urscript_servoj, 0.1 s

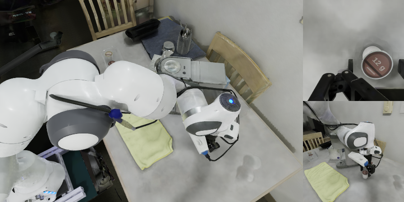R joints -15 43 -2 -95 3 138 -10, 644 -199 42, -2 0 -100, 17 99 0, 74. Camera 291 -336 888, 27 44 -86, 86 -51 0
servoj([-0.2612, 0.7437, -0.0424, -1.6655, 0.0561, 2.4069, -0.1832])
rq_move(43)

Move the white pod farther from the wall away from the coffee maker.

servoj([-0.2626, 0.7391, -0.0403, -1.6866, 0.0595, 2.4365, -0.1864])
rq_move(158)
